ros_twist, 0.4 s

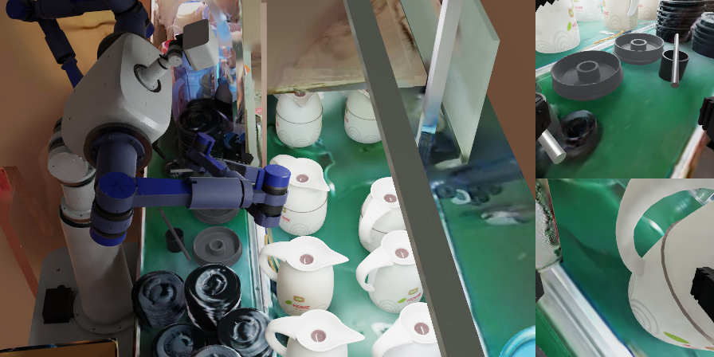R 358 53 147, 66 44 -61, 71 -63 31, 82. L 29 146 126, 64 -70 -31, -74 -67 0, 81. Camera 271 -1568 1774, 5 70 -71, 100 -7 0

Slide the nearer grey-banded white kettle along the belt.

right_twist: {linear: {x: 0.013, y: 0.020, z: 0.002}, angular: {x: 0.74, y: 0.13, z: -0.46}}
right_gripper: {position: 0.082}
left_twist: {linear: {x: 0.000, y: 0.000, z: 0.000}, angular: {x: 0.00, y: 0.00, z: 0.00}}
left_gripper: {position: 0.082}
